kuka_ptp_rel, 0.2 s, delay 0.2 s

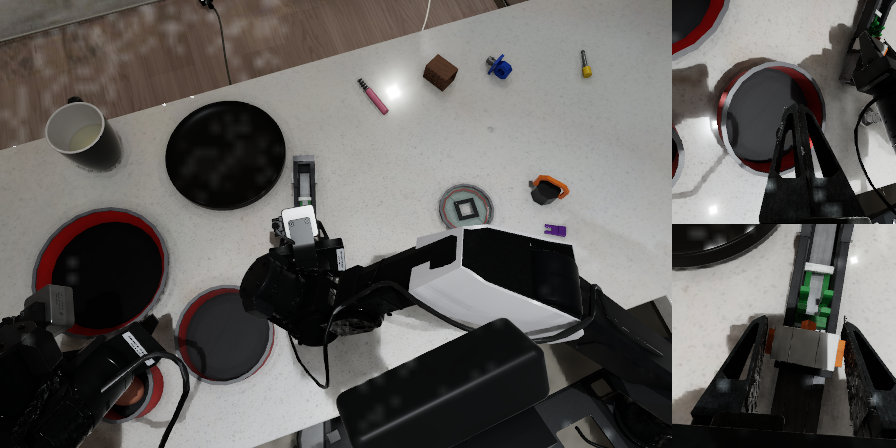R joints 56 135 -91 -6 -63 41, 403 9 42, 80 -20 -57, -26 -97 -2, 43. L joints -13 77 -49 6 -12 -21, 334 226 162, 52 -41 -75, -4 -89 46, 0. Camera 186 51 718, 29 -13 -95, -41 -91 0

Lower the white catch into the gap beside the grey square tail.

R: PTP_REL {A1 0.01, A2 0.03, A3 -0.19, A4 0.19, A5 0.00, A6 0.03}
R: GRIP(0.0)
